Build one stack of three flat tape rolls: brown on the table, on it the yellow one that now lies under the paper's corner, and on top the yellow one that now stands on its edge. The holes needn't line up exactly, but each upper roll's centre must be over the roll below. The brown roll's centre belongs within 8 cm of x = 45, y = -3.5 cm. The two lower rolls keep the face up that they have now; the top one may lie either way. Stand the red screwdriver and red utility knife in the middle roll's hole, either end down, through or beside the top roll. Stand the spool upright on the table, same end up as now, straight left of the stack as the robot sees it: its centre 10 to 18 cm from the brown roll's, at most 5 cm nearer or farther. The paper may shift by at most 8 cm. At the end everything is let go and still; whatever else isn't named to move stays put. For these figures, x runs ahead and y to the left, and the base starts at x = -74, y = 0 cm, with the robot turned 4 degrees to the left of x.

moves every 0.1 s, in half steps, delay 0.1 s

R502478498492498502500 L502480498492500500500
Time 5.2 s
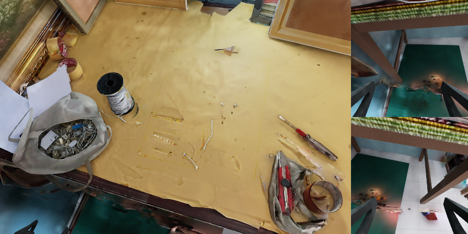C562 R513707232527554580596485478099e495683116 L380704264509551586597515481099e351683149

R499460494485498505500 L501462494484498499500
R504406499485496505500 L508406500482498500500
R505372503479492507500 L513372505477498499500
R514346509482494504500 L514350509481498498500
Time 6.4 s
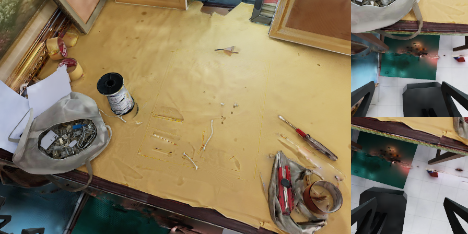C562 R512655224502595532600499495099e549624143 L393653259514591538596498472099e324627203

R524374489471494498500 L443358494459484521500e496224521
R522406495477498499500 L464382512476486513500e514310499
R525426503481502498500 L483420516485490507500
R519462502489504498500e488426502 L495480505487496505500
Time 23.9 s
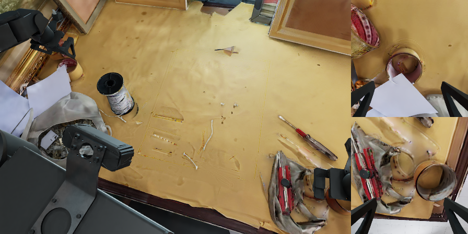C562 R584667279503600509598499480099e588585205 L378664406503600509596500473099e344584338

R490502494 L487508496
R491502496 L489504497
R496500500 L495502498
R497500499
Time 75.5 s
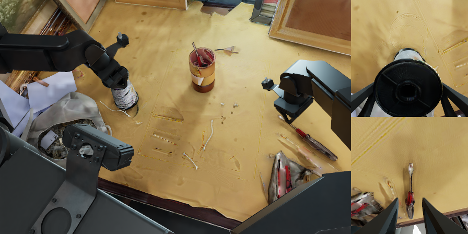C562 R574678336518596480575500566035e577588283 L439654368514598513570500428089e361585353

R501512502 L552484547
R498512501 L555482546
R498512501 L559482544
R500512500 L556484547e547508525
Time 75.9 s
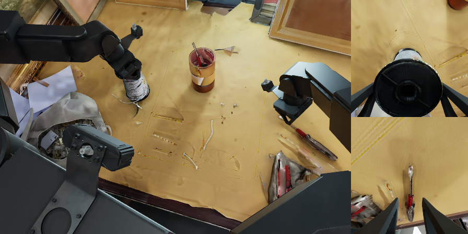C562 R574680336518596480575500566035e577590283 L449654375514598514570500429089e370585359

R500512500 L553484545e543510522
R500512500 L554490544
R500512500 L553494545
R500510500 L551488541
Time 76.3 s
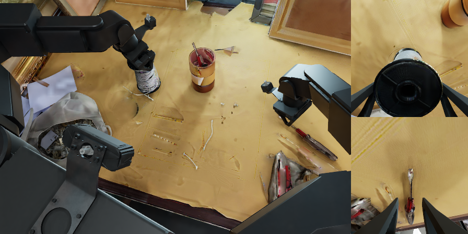C562 R574682336518596480575500566035e577591283 L459653382514598514570500429089e379586363

R500512500 L551488541
R499512503 L545490539
R498512501 L545490538
R498508501e501514497 L531490524
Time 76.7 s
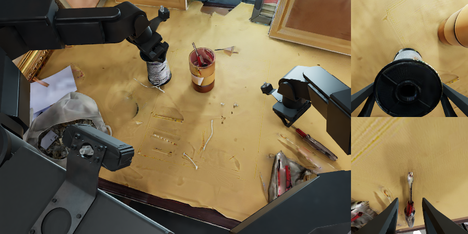C562 R574684336518596480576500566035e577592284 L469653389514598516570501428089e389587366

R500508500e503514496 L520500517
R497508504 L514508513
R503504505 L515512510
R501502506 L514508509
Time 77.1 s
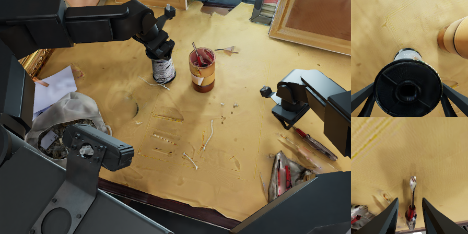C562 R574686335519596478575500566035e577594284 L472655392514598515570501429089e393588368

R498502505 L510504506
R496502505 L505504504
R497500506 L504506503
R497502506 L504508503
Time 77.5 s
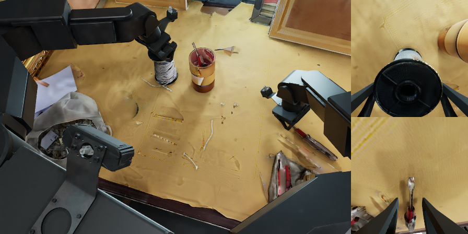C562 R575687335519596478576500565035e577595284 L473657393514598515570500429089e395589368

R497502506 L504506500
R497500506 L503500501
R497498506
R497496506
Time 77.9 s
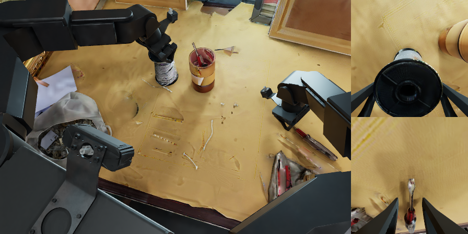C562 R575688335519596478576500565035e577595284 L473659393515598515571500429089e395590368

R497498506
R497498504
hold
hold
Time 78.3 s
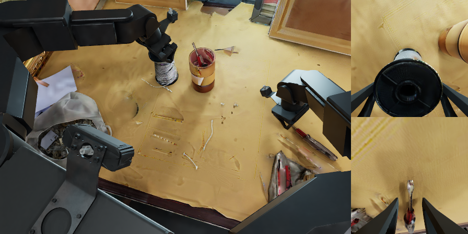C562 R574687336519596479576499565035e577595284 L473659393515598515571500429089e395590368

hold
R500500500500500500465 L503498501500500500514
R500500500498500501465 L503498501500500500512
R500500500500500500480 L502498499500500500510
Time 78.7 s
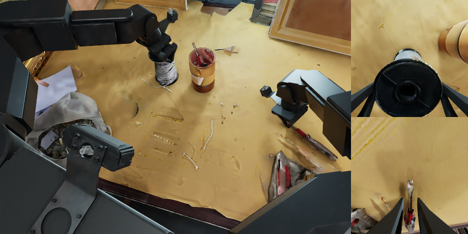C562 R574687336519596479575500566012e577595284 L473659393515598515571500429094e395590368

hold
hold
hold
R499486498 L498494501
R499472498 L500486500
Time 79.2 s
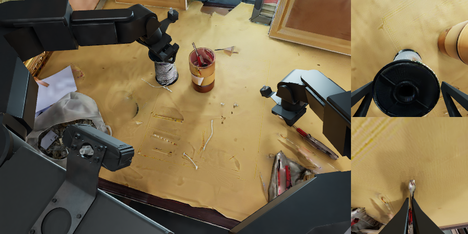C562 R574687336519596479575500566004e577595284 L474659393515598515571500429099e395590368

R497444504 L498474501
R497422506505500502496 L500464500
R489406522516500505496 L498456505
R477410525521502509496 L497456504
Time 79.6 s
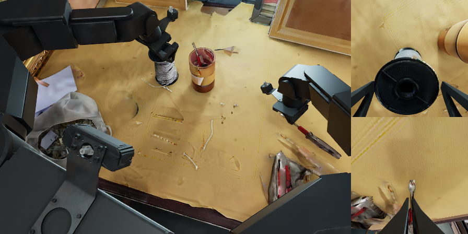C562 R573679335517596479576501565004e578591282 L474656393514598514571500429099e395589368

R475436517516500510496 L497468499
R472440519519500510496 L493472499
R465434523523502513496e508456473 L488470499
R465428523524502512496e507452474 L486468498
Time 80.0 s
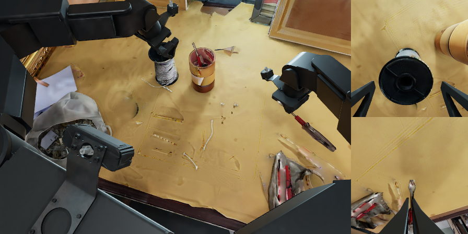C562 R568669339509599490578499563004e580585277 L474652393514598515570500429099e395587368

R469426523523500509496 L479470499
R464432517523500513496 L477472499
R466438518523502513496 L478474500
R464426521524502512496 L477472499e477470490
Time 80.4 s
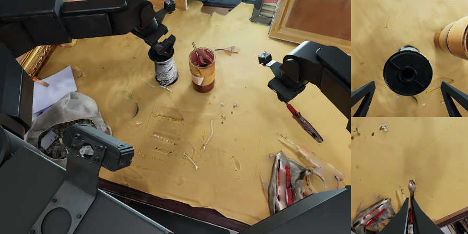C562 R561658344500600505580497560004e582580273 L472649392514598515570500429099e392585367

R458424524527502513496 L474472498e474468489
R461430520524500512496 L471474501
R462430518524500512496 L470482498
R460428523527504513496 L470482495
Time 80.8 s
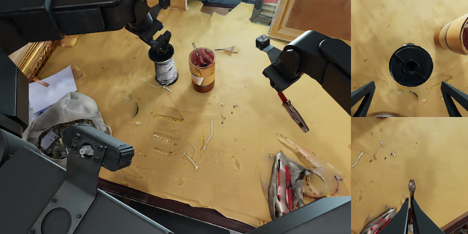C562 R554648349491597521582496557004e583577269 L469645392515598515571500429099e389581366

R464434517522502511496 L474478498
R460434519524500512496 L473476496
R457432522528502515496e508502480 L470476495
R464442514522500511496e509504482 L473478496e475474486
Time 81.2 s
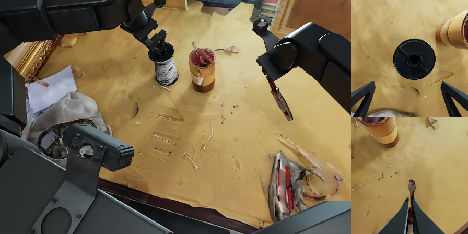C562 R547637354483591537585494553004e584576266 L466642391515598515570500429099e386580365

R458448515523500513496 L471480497e475472486
R454456515524502517496 L469476496
R461466507517500511496 L473482496
R460466510520500512496 L473482496
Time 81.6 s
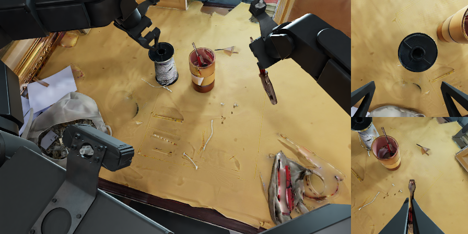C562 R539626360476581553586493550004e585577265 L462639390515598515570500429099e382576363

R453460518527504517496 L471478492
R460472505517500511496 L475480495
R454472506517498511496 L472480494
R448462521526502516496 L470480491e472474481
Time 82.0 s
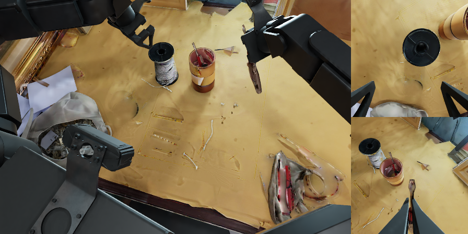C562 R533619364471569566589495545004e585579265 L459637390515598515571500429099e379575361

R455476510516498510496e501524511 L475480495e477472483
R446476508517496511496e498528517 L473478501
R447466519524500517496 L472482494
R453476509516496510496 L472484494
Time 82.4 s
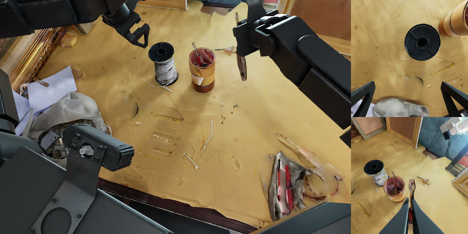C562 R527613369467555577591497541004e585583267 L456634389515598515570500429099e376572359

R455476505515496508496 L476484497
R464476510518500509496 L477486494
R459480508516498510496 L477484494e480478483
R459484503511498508496 L478484496e482476482
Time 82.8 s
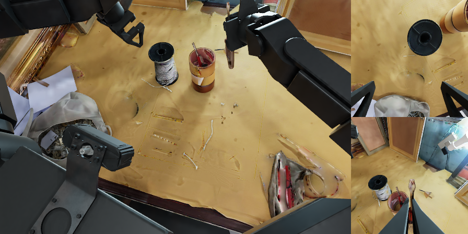C562 R521608372465543583592498539004e584585270 L453632388515598514570500429099e373571357

R470490500506498503496 L483486498
R475486500508496503496 L485492497
R479488499509498504496 L485494497
R478490500507498505496 L485492497
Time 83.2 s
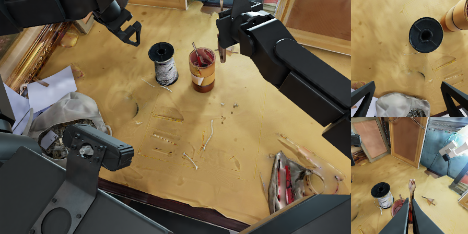C562 R518606373464537586592499539004e583587272 L451631388515598515570500429099e372568356

R474490498506498503496 L485490497
R475488500506498503496 L485492497e488482486
R474488498506496503496e496516509 L485492497e488480486
R482494496e498516505 L486490498
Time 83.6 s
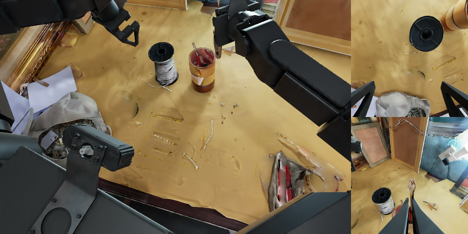C562 R516604375464532588593500538004e583588274 L450630387515598515571500429099e372567355

R486498494 L492494497
R488496495 L491498496
R488496495 L492496497
R488496495 L492496497
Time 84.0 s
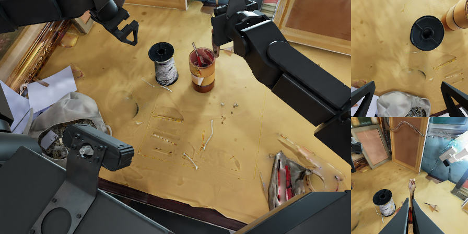C562 R515604375464531588593501538004e582590274 L450629387515598515571500429099e371566355

R491496496 L493496499
R495496498 L495498498
hold
hold
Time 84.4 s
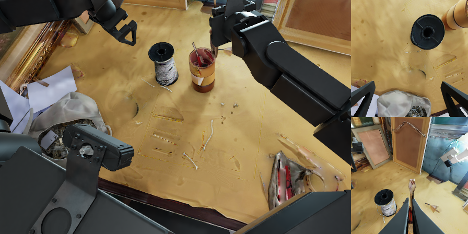C562 R514603374463531588592500539004e582590275 L449629387515598515571500429099e370566354

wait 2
R489500506
R477500512
R457504522
R449506531
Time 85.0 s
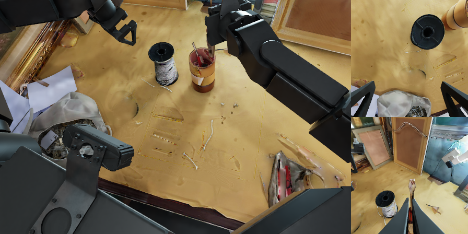C562 R510603376463530588592500539004e581590278 L449629387515598515571500429099e370566354

R461534529
R479558525
R507588519495506498496e493554513
R518604513493506499496e497566504
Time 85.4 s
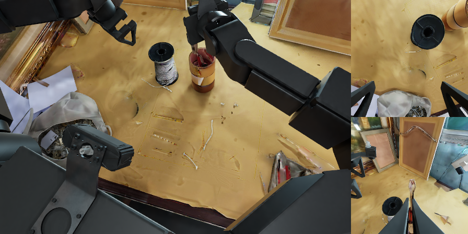C562 R500606379460527588591498542004e576593285 L449629387515598515571500429099e370566354

R514596509492504502496
R514588509496504500496
R514588509
R514596506493504499496
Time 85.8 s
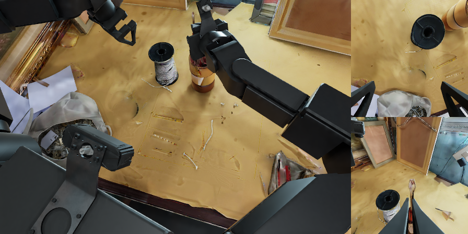C562 R501620380461527588591499541004e575603285 L448629387515598515571500429099e370566354

R513596504493504499496
R512584505495504498496
R512576505494504497496e494546497
R510566506495502498496e494542497
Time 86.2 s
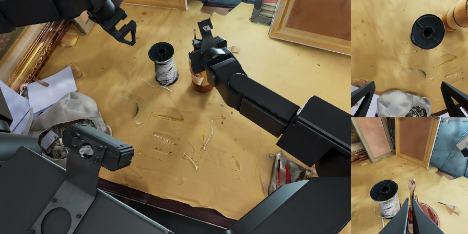C562 R501634380462528588591498540004e575610285 L448629387515598515571500429099e370566354

R512550505495504503496
R514536506497506499496
R509532504500504496496
R507540501
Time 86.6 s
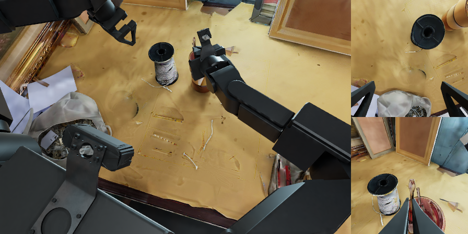C562 R501639379461528588591499541004e574614285 L448629387515598515571500429099e370566354

R507542501
R510542502
R508540503496502497496
R507540501
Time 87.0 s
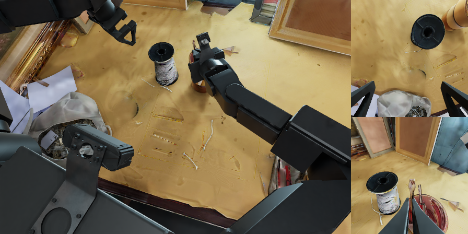C562 R500642379462527588591497541004e573616285 L448629387515598515571500429099e370566354

R510536502
R510532502
R511526503
R508526503
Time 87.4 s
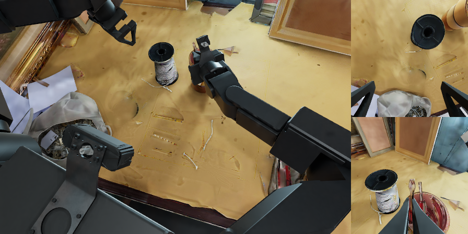C562 R500644379462527588591497540004e573617285 L448629387515598515571500429099e370566354

R511524503
R507518501
R505508502
R503504501
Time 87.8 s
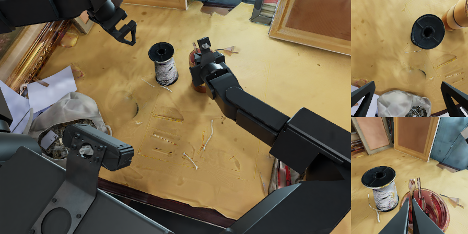C562 R501646379463529588592497540004e573618285 L448629387515598515571500429099e370566354

R503504501
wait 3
R500502500502500499540
R500500500502500499540
R499502498499500498536
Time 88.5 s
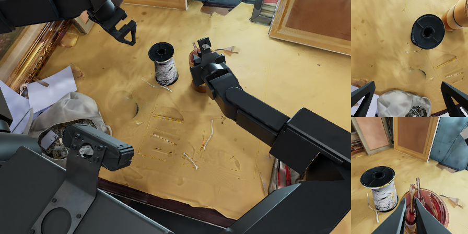C562 R501647380463528589592497539024e573618285 L448629387515598515571500429099e370566354

R500502500500500500516
R505492484500500500505
R515486468
R523470450
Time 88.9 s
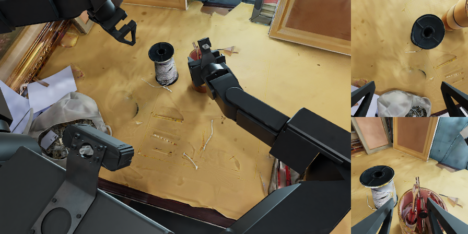C562 R502647379464529589592496539049e574617284 L448629387515598515571500429099e370566354

R526458437
R518454448
R525440453
R540422456505496502500
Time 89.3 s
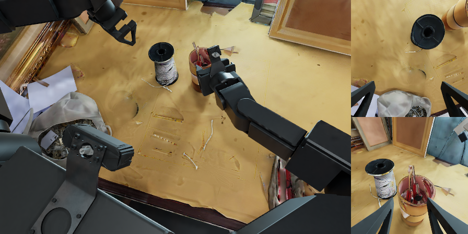C562 R508645369464532588592497538049e580615275 L449629387515598515571500429099e370566354

R559402458509498500500e543460423
R563398460509500500500e538460422
R542414464507500501500
R533426469508498498500
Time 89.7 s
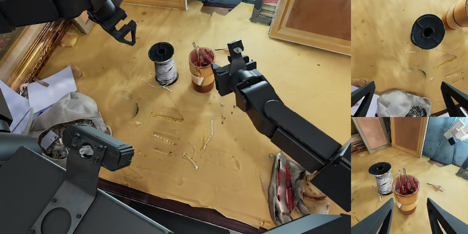C562 R519634361464532588593499538049e586610262 L448629387515598515571500429099e370566354

R510444481509496500500
R504462491508500498500
R493474495
R491474496506496499500
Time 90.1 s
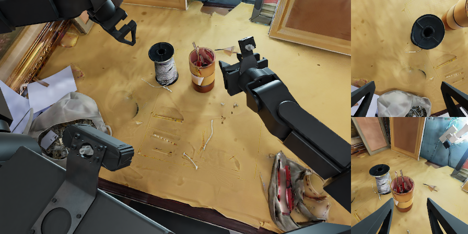C562 R523629358464531588592498538049e589606257 L449629387515598515571500429099e370566354

R494474497
R496476497
R495478498
R496486497
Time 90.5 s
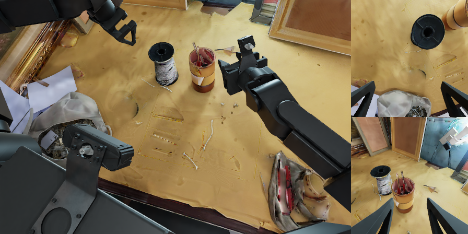C562 R522627358464530588592498539049e589606257 L449629387515598515571500429099e370566354

R500492500
R502496499
hold
hold
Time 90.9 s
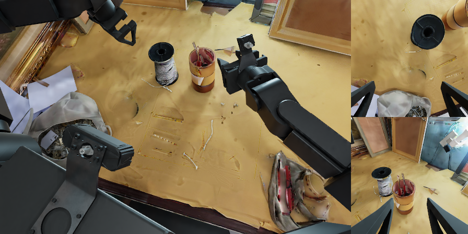C562 R522626358463529588592497539049e589606257 L449629387515598515571500429099e370566354

hold
hold
hold
hold
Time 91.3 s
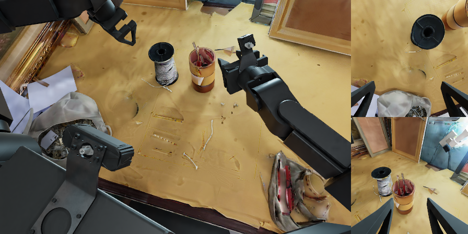C562 R522626358463529588592497539049e589605257 L449629387515598515571500429099e370566354

hold
hold
hold
hold
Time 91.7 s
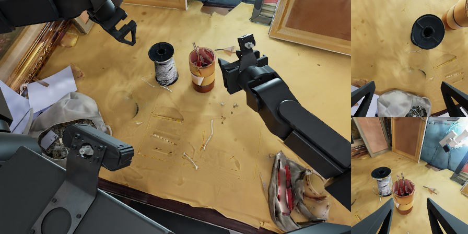C562 R522626358463529588592497539049e589605257 L449629387515598515571500429099e370566354

hold
hold
hold
hold
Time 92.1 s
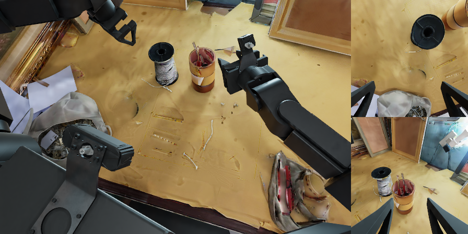C562 R522626358463529588592497539049e589605257 L449629387515598515571500429099e370566354

done
